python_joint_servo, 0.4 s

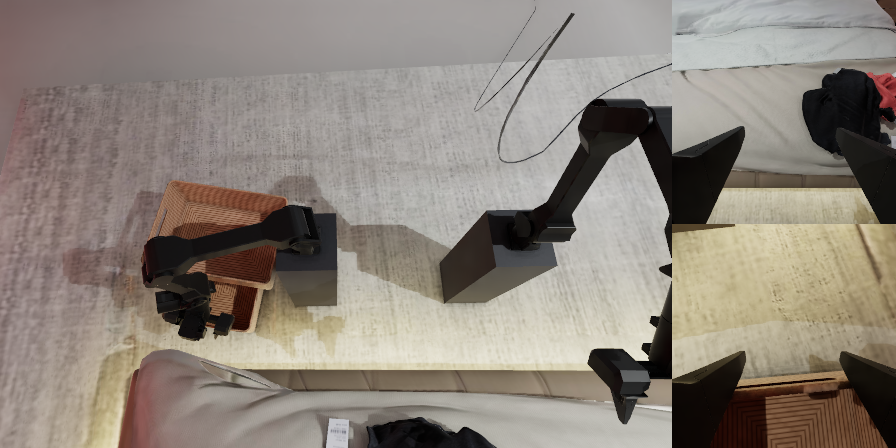R joints -75 177 76 30 -24 -58, 161 -585 127, 46 -17 -87, -24 -97 6, 86. L joints -1 70 75 -45 1 0, 352 241 754, 77 -3 -64, -3 -100 1, 86. Camera 299 -188 1341, -36 1 -93, 2 100 0
right.servo_j([-1.307, 3.084, 1.319, 0.515, -0.416, -1.013])
right.gripper.move(0.086)
left.servo_j([-0.017, 1.218, 1.311, -0.788, 0.015, 0.001])
left.gripper.move(0.086)

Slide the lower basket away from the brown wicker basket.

right.servo_j([-1.354, 3.063, 1.308, 0.425, -0.383, -1.095])
